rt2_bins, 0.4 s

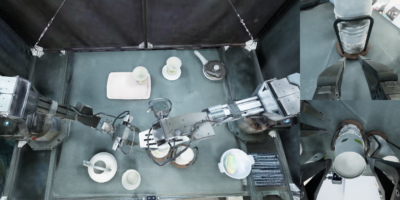R -111 -42 196, -2 0 -100, 8 -100 0, 61. L -79 33 63, -33 -84 -44, -93 37 -3, 25. Camera -175 9 838, 34 -2 -94, -4 -100 1

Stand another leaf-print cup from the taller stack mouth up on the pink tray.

0 128 128 128 128 128 128 0 121 113 108 125 131 124 148
